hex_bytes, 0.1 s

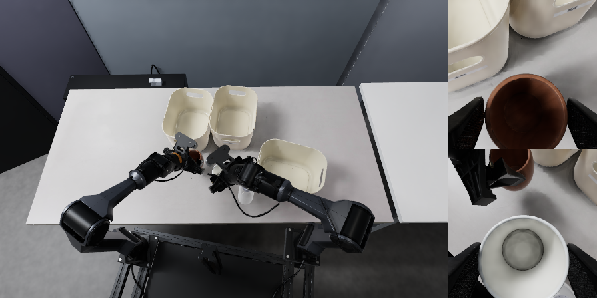R -16 830 342, -36 85 39, 76 3 65, 73. L -133 914 438, 32 80 51, 85 0 -53, 71. Camera 1045, -1 89 46, 100 2 0

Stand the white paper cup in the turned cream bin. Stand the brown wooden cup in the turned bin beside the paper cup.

80A8877AD79F8278C9ABB83B84C7F37F382E811B44
